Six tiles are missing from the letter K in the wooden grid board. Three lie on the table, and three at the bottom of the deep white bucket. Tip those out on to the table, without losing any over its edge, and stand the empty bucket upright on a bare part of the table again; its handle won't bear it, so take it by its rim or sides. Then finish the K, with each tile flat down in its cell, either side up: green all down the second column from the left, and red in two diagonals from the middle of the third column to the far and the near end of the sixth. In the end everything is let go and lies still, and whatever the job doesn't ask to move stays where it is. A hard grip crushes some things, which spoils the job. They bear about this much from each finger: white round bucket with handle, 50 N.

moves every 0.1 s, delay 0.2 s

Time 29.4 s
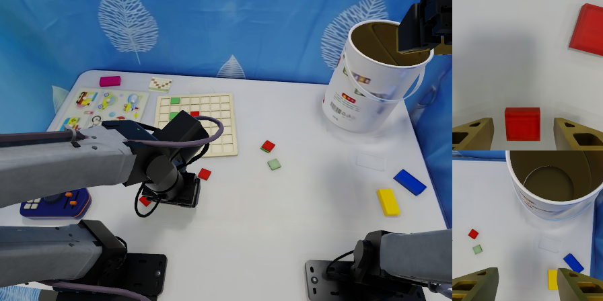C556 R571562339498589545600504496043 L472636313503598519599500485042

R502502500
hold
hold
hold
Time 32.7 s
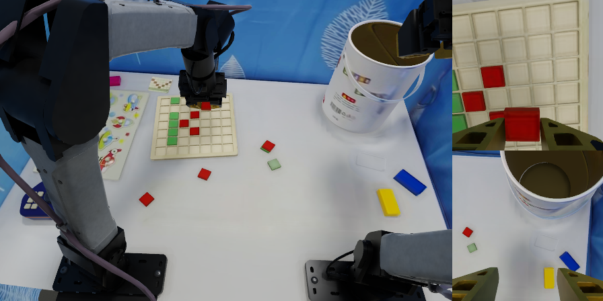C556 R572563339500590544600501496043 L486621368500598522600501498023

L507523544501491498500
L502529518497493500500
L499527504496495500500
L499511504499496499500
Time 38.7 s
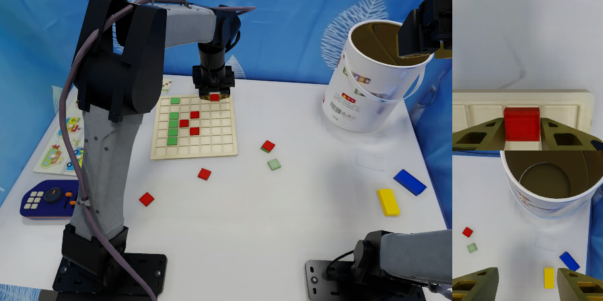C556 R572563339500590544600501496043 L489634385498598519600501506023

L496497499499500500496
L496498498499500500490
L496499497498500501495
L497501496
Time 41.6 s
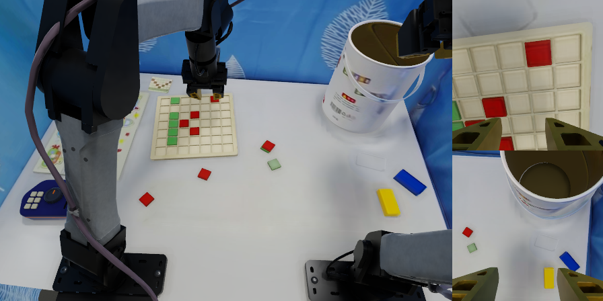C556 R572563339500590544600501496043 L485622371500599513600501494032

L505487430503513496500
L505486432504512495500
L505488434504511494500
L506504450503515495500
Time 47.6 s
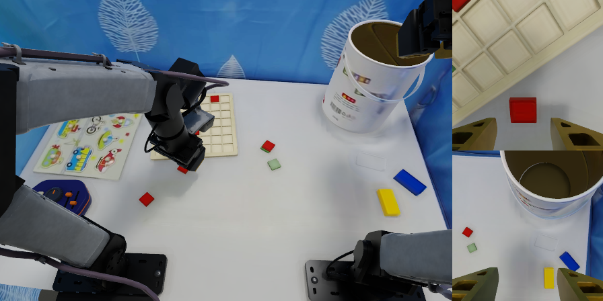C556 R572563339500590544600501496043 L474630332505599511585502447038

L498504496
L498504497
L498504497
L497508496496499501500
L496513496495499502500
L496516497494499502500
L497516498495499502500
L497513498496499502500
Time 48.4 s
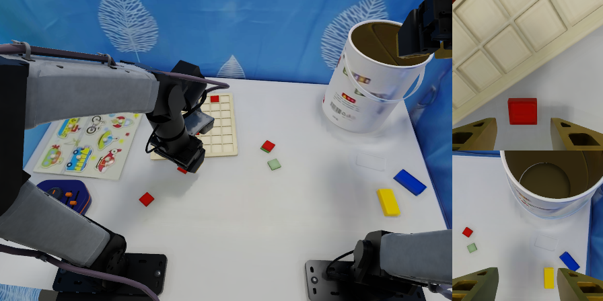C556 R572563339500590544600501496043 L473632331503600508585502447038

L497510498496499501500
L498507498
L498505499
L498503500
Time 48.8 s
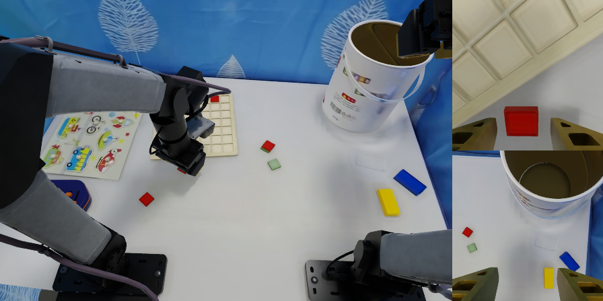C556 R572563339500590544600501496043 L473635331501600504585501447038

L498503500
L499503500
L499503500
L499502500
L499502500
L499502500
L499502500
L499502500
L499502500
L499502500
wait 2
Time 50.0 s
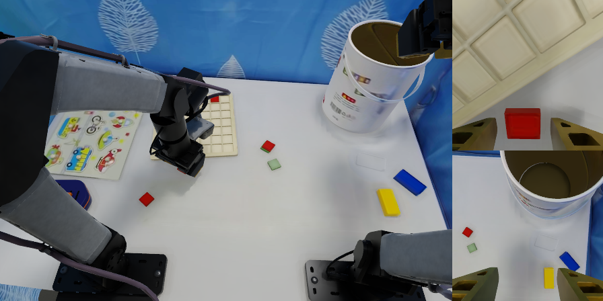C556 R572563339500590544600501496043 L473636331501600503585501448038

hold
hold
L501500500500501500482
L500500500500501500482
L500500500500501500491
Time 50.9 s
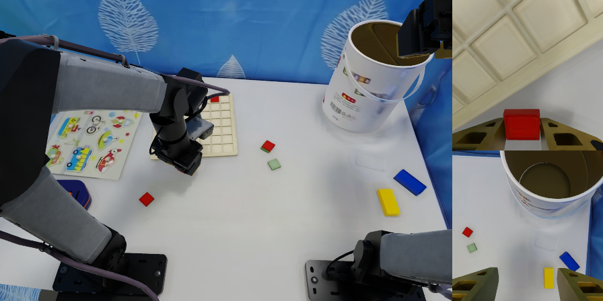C556 R572563339500590544600501496043 L473636331501600503585501448023

hold
L503488506505500498500
L506477512510500495500
L506458513509494496500
L505443512506489497500
L507451528502483499500
L509465546501479499500
L510483559501478499500
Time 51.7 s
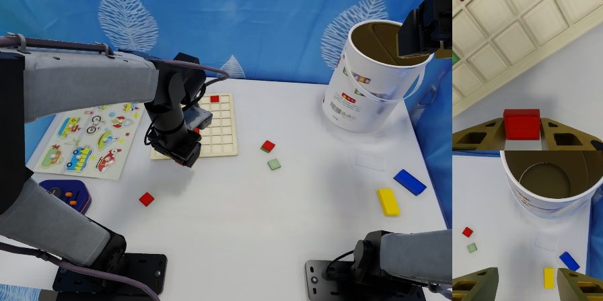C556 R572563339500590544600501496043 L473626332502600505587500451023

L511494562500479500500
L512495564501481499500
L513493567502481499500
L512494567503481499500
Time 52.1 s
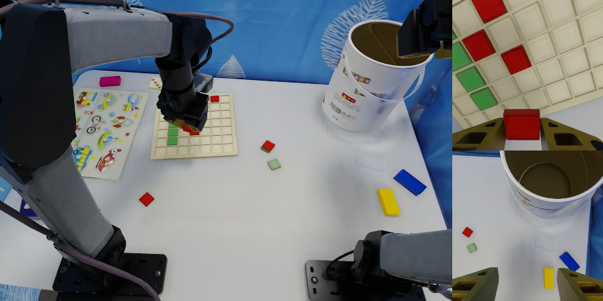C556 R572563339500590544600501496043 L477621351502600505595500469023

L513496567503480499500
L510511551502477500500
L506525537501474501500
L502530512497481502500
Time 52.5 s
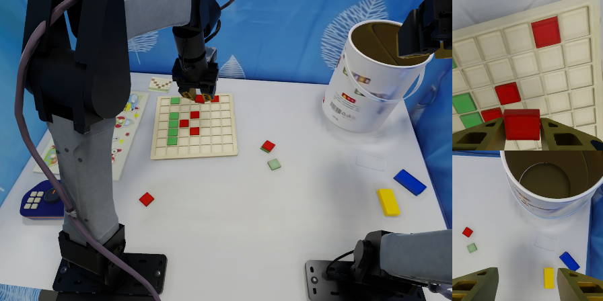C556 R572563339500590544600501496043 L482622374503600507599498486023

L500526501496488502500
L500512499499493502500
L500504499500496502500
L499503498499497502500
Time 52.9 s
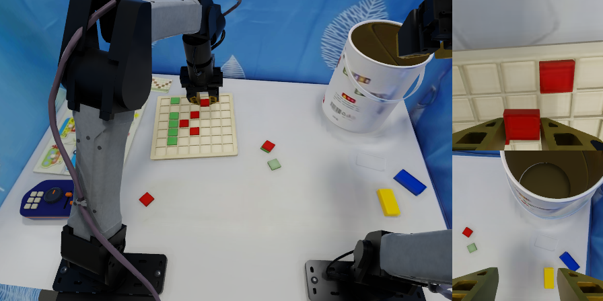C556 R572563339500590544600501496043 L483631378501600503600499501023

L498504497499498502500
L499503497499498502500
L499503497499498502500
L499503497499498502500
L499503497499498502500
L499503497
L499503497
L498504497
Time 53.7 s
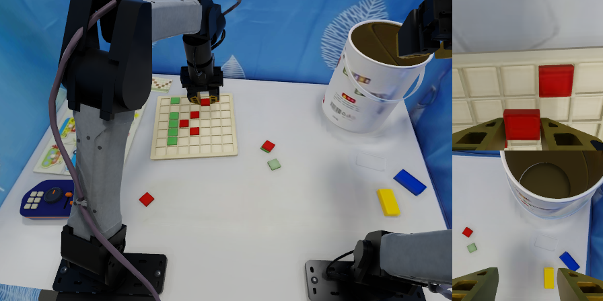C556 R572563339500590544600501496043 L483631378501600504600498503023

L498503497
L498503498
L498503498
L498503498
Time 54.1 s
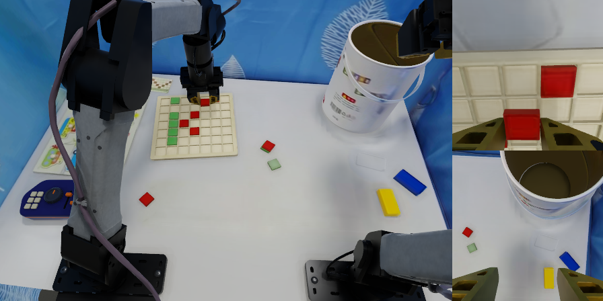C556 R572563339500590544600501496043 L483631378501600504600499505023

L498502498
L498502498
L498502498
L498502498
L499501499
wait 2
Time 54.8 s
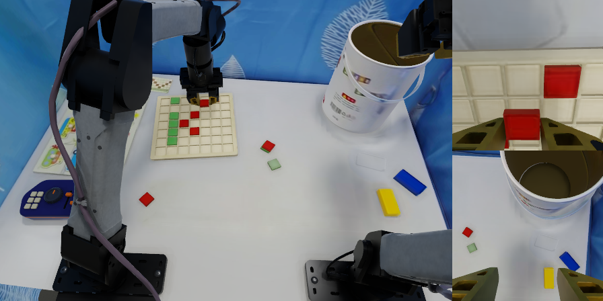C556 R572563339500590544600501496043 L483632378500600504600500505023

hold
L500503500
L500505499
L500506499
L500506500
L501504502
L501502502
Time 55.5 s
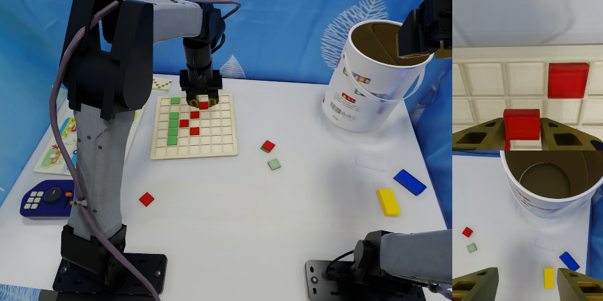C556 R572563339500590544600501496043 L482633377499600502600501505023

L501501502
L501501502
L501501502
hold
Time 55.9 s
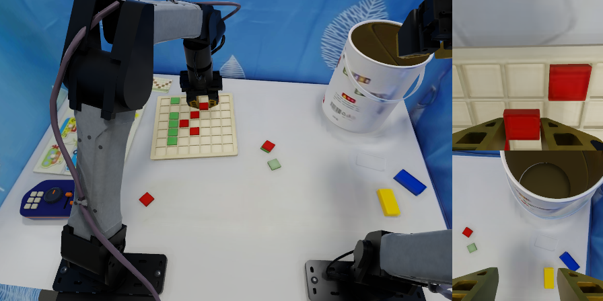C556 R572563339500590544600501496043 L482634377499600502600501505023

hold
hold
L503499501501501500504
L506497502502501499500
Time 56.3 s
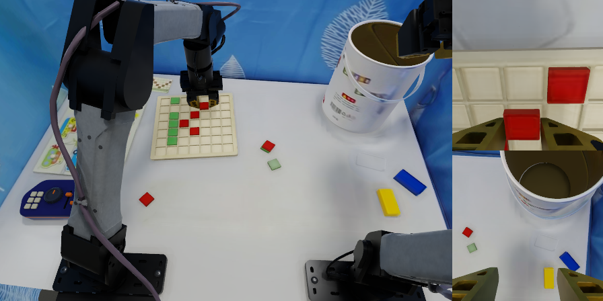C556 R572563339500590544600501496043 L482634378500600503600500505023

L507497503
L507497503502501499500
L506498502
L504500501
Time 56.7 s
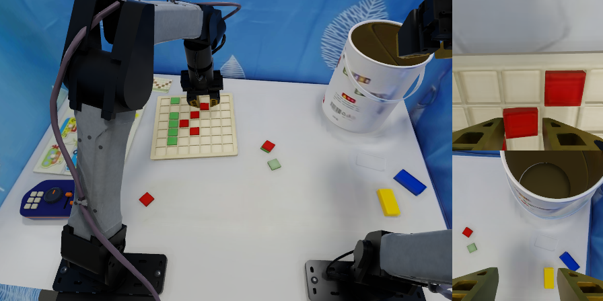C556 R572563339500590544600501496043 L483634378500600504600500505026

L503500499
L503499498
L503498498
L503498498
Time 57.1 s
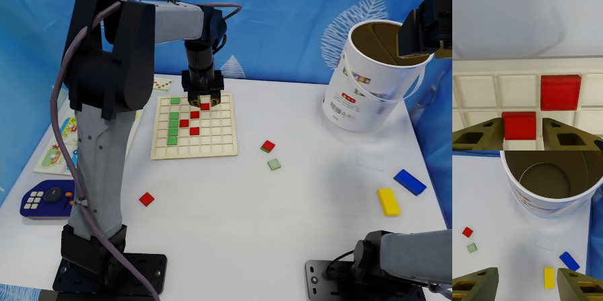C556 R572563339500590544600501496043 L483634379500600506600499505026

L503498498
L503498498
L503498498
L503498498
L503498498
L503498498
L503498498
L503498498
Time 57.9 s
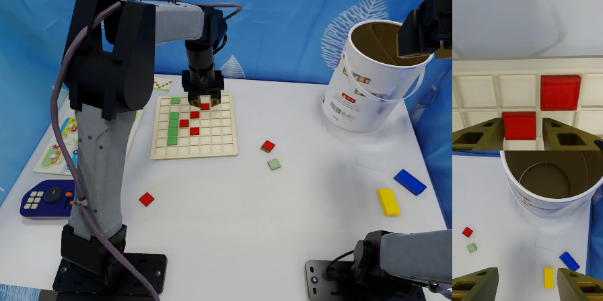C556 R572563339500590544600501496043 L483634379500600506600500505026

L503498498
L502499499
L502499499
L502499499
L502498499
L502498499
L502498499
L501499499
L502499499
L501498499
L502498499
L501499499
L502498499
L502492501501500499505
L503487503503500498505
L503478506505500497500
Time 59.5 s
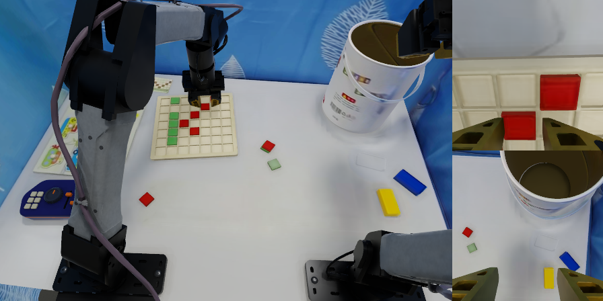C556 R572563339500590544600501496043 L484634379499600506600500505027

L503469509507499496500
L499453499506508498500
L494439490505516500500
L484448470507521500500
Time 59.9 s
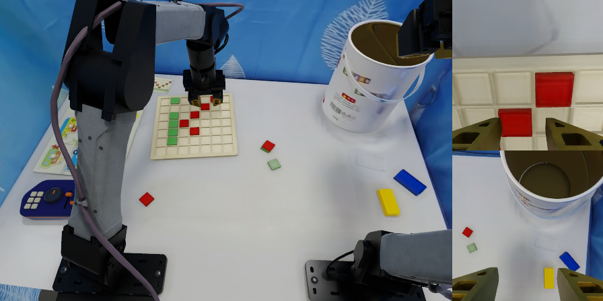C556 R572563339500590544600501496043 L484633378500600506600500504031

L476465455509522500500
L468482440507521501505
L465490437507520502505
L465492438507520502500
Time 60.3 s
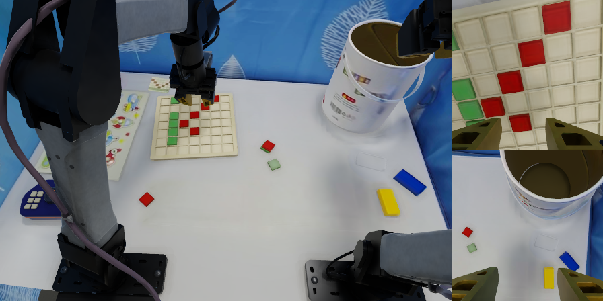C556 R572563339500590544600501496043 L479621365501600509599500488032

L466491439507520501500
L466492440507520501500
L466494439507520501500
L468496438507520501506
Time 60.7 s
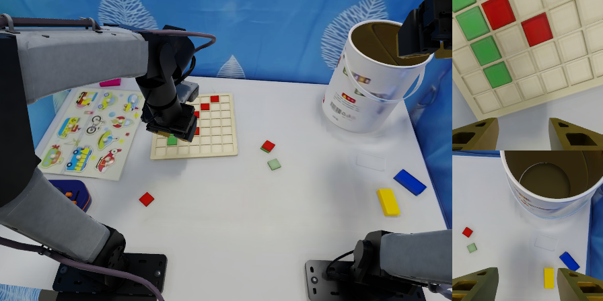C556 R572563339500590544600501496043 L468621340502599512595502469035

L469497437506520500506
L477512454503524500500
L485527472501528500500
L493529486497522501500
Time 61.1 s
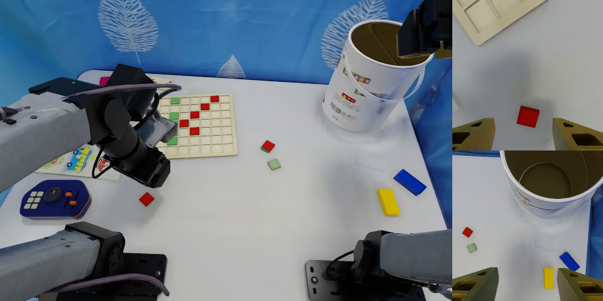C556 R572563339500590544600501496043 L457621317504598518588505453041

L497523492495515502500
L500510500498509501500
L500503502500505500500
L500499504501503499500
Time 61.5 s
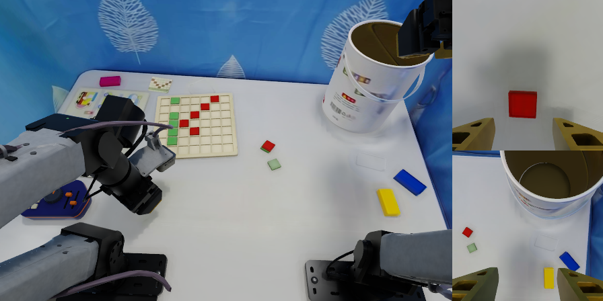C556 R572563339500590544600501496043 L454631310505599512578503437041

L500498504
L500497504
L500497504
L500497504
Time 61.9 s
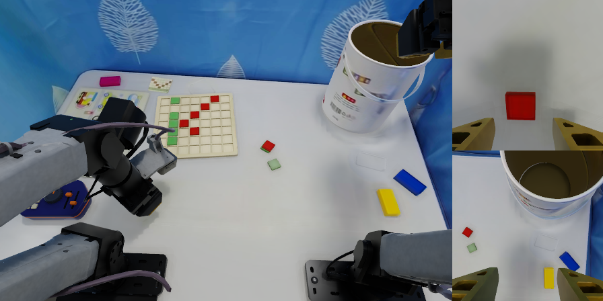C556 R572563339500590544600501496043 L454632309505599511576503435041

L500497504
L500497504
L501497504
L501497504
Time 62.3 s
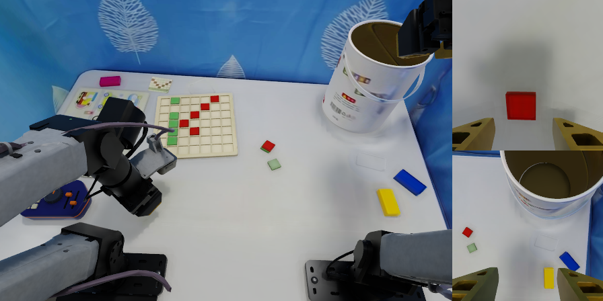C556 R572563339500590544600501496043 L454632310505599511576503435041

L501497504
L501497504
L501497504
L500497504
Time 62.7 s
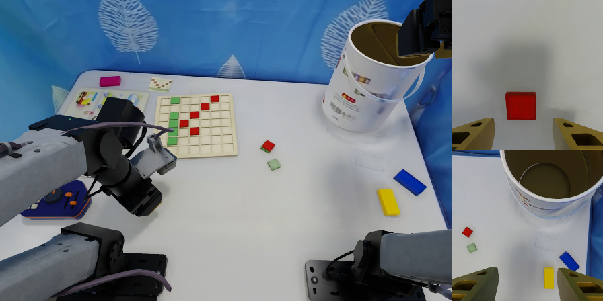C556 R572563339500590544600501496043 L454632310506599511576503435041

L500497504
L501497504
L501497504
L501497504
L501497504
L501497504
L501497504
L501497504
L501497504
L501497504
L500503504499500501500
L500509504496500501500
L500511503495500501500
L499510501495500501500
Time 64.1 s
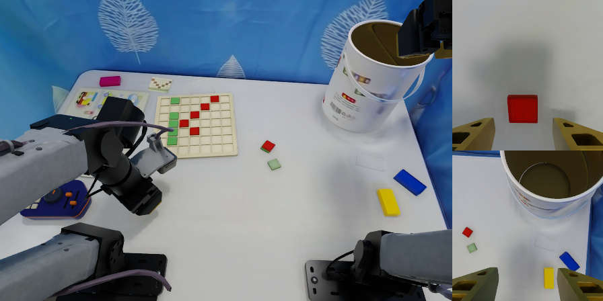C556 R572563339500590544600501496043 L454632310506599511576502435041

L500506501
L500504500498500501500
hold
hold
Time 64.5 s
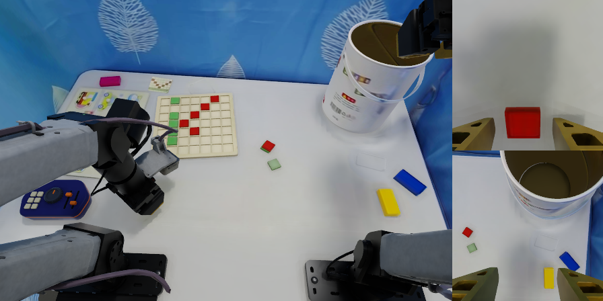C556 R572563339500590544600501496043 L454636311505600505576500435041

hold
hold
L499500501500500500479
L499500501500500500479
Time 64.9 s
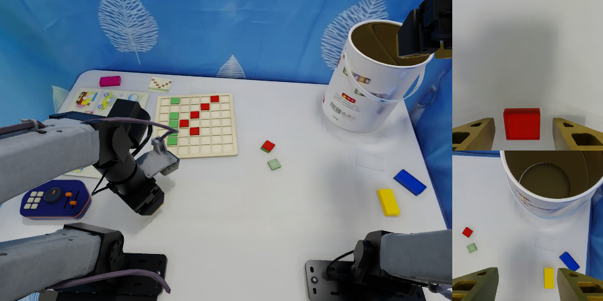C556 R572563339500590544600501496043 L454636310504600504576499435041

L500499501500500500489
hold
hold
hold
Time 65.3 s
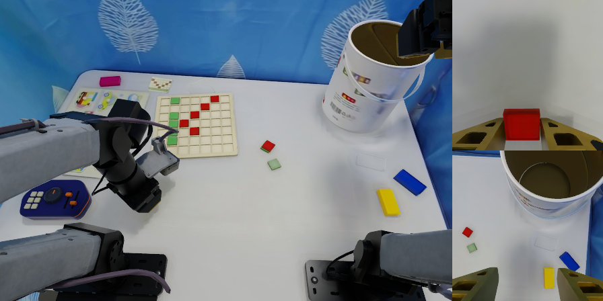C556 R572563339500590544600501496043 L454636311504600504576499435023

L500499501500500500507
hold
L502490508507500499500
L503480516514500497500
L503462514511495498500
L501449508503490500500
L511457516497483501500
L522469529496478501500
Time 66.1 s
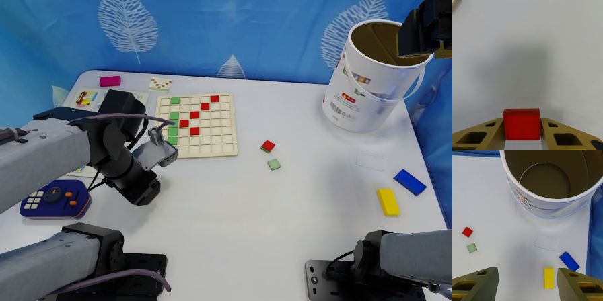C556 R572563339500590544600501496043 L454629313506599511577503436023

L533486541497474500500
L537497546497471500500
L540499552501470499500
L541499554502470499500
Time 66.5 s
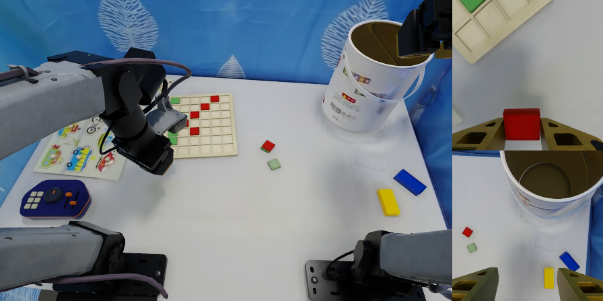C556 R572563339500590544600501496043 L463619324505600508586500450023

L540500552501470500500
L540502551500470500500
L530516540500469501500
L520530527499468502500
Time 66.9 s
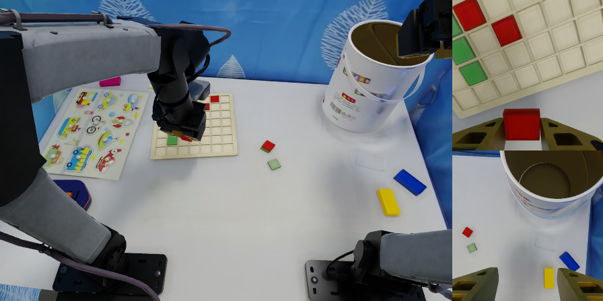C556 R572563339500590544600501496043 L478619343505599509596498474023

L504535506496476503500
L495532494495485504500
L493519491497492503500
L492514489497495504500
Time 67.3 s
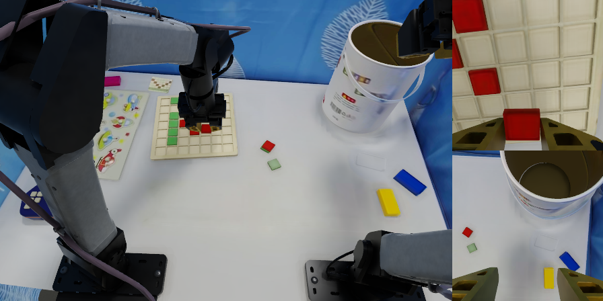C556 R572563339500590544600501496043 L486627352503600508600497499023

L492512490497497504500
L493511491497498504500
L493511491497499504500
L493511491497499504500
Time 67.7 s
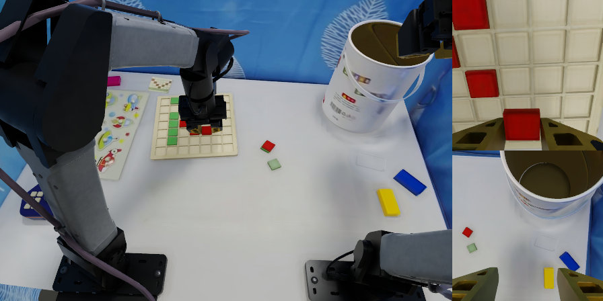C556 R572563339500590544600501496043 L486629352503600508600497503023

L493510491497499504500
L493510491497499504500
L493510491497499504500
L493510491497499504500
L493510491497499504500
L493509492498499504500
L496506495499500503500
L498503498
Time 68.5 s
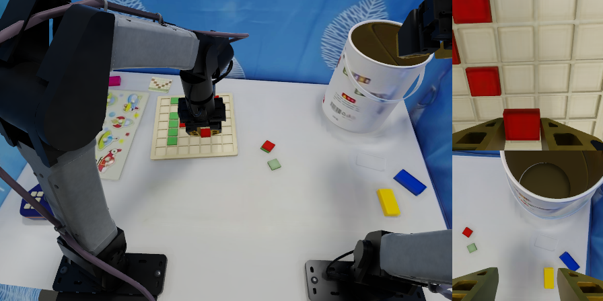C556 R572563339500590544600501496043 L485630351501600507600499504023

hold
hold
hold
hold
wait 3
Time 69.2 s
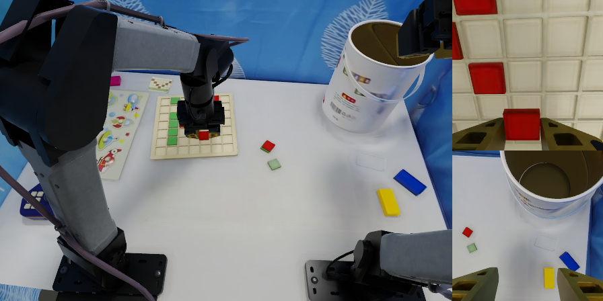C556 R572563339500590544600501496043 L484631350499600506600501504023

hold
L501503500
L501506501
L501508500
L500507499
L500504499
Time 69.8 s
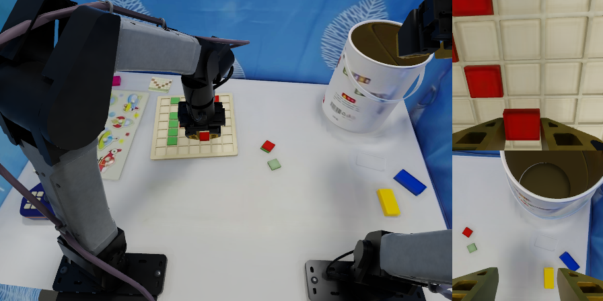C556 R572563339500590544600501496043 L484633350499600506600501504023

hold
hold
hold
L503499501501500499514
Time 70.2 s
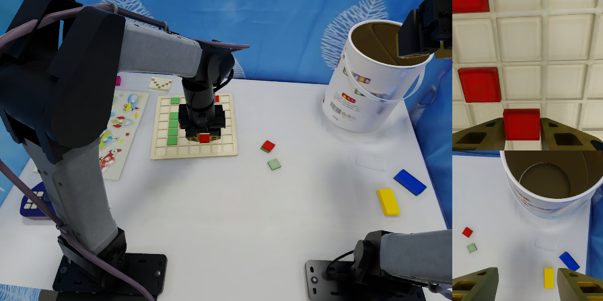C556 R572563339500590544600501496043 L484634350499600506600501504023

L505497502
L505497502502500499496
L505497503502500499490
L503499503502500499495
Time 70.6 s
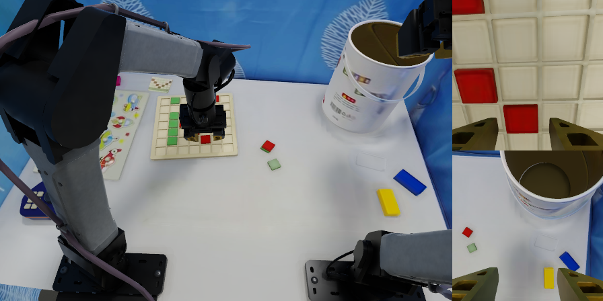C556 R572563339500590544600501496043 L485634350499600507600501504034

L501500501
hold
hold
hold
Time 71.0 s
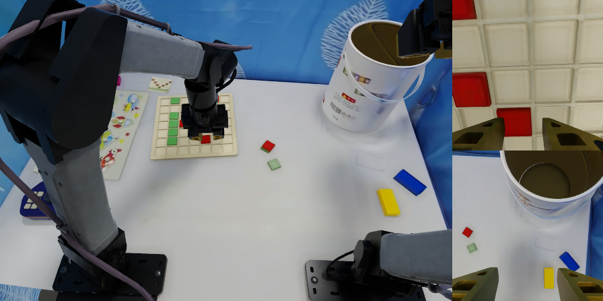C556 R572563339500590544600501496043 L486634351500600508600500503026

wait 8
L501494502501500499505
L502489504502500498505
L504481507505500497500
L505473510507500495500
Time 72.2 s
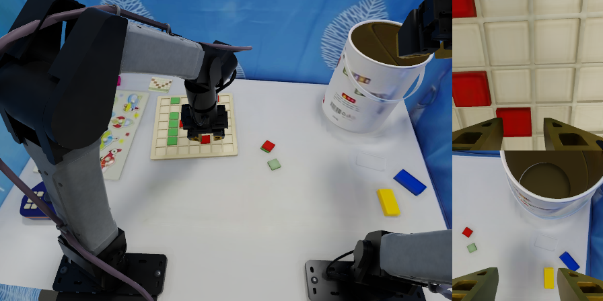C556 R572563339500590544600501496044 L486634351500600508600500503029

L509455507505496496500
L512442503502492497500
L536454496502489497500
L557471491503487496500
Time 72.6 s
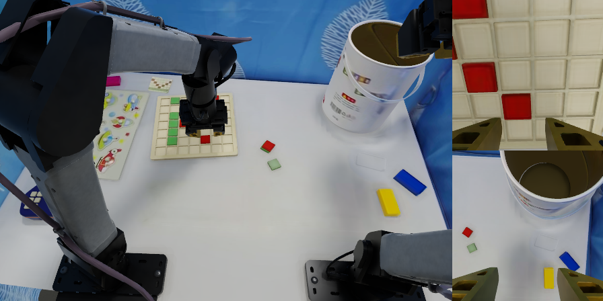C556 R572563339500590544600501496044 L486628349500600508600500505030

L568486480502486496507
L568495477500483496507
L567499477500482497507
L567499477500481497500
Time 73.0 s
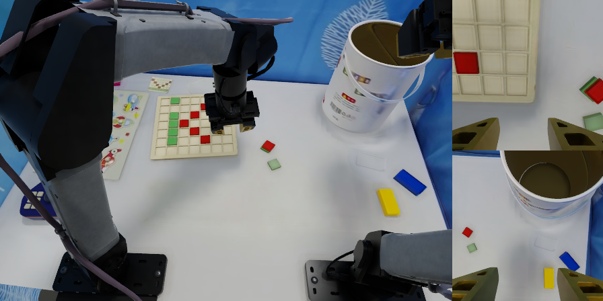C556 R572563339500590544600501496044 L504619343502599510599497512035

L555512485500480497500
L541527493500478498500
L516533498498483501500
L502530500497488503500
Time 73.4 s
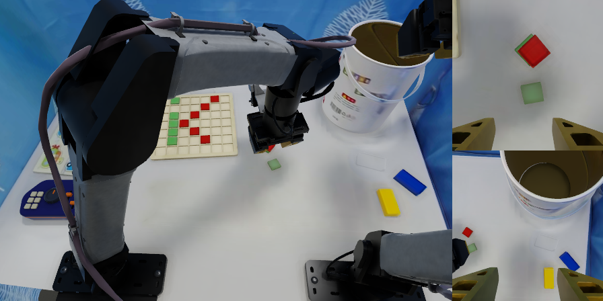C556 R572563339500590544600501496044 L524622334502600509597495525040

L497516501498494502500
L497511500498497502500
L498509502
L499508502
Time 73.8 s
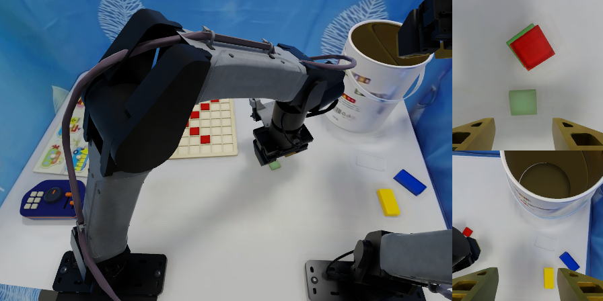C556 R572563339500590544600501496044 L526629333500600507593497536040

L499508502
L499508502
L499508502
L499508502
L499506502
L501502502
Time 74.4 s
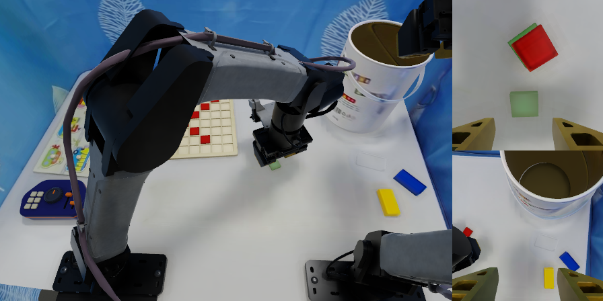C556 R572563339500590544600501496044 L525630333499600507593498537040

L502499501
L501499501
L501499501
L501499501
hold
L501499501
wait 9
L501504501500499500500
L501509501499499501500
L500512501
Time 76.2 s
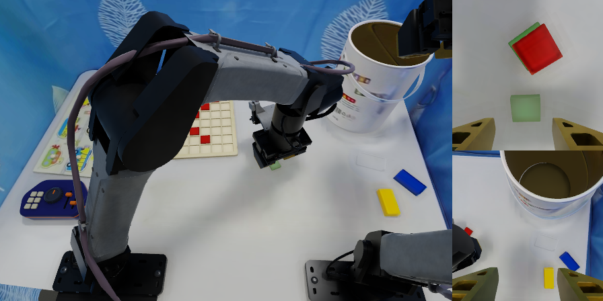C556 R572563339500590544600501496044 L525631333499600506593499537040

L500512500499499502500
L500508501
L499506500
L499504500
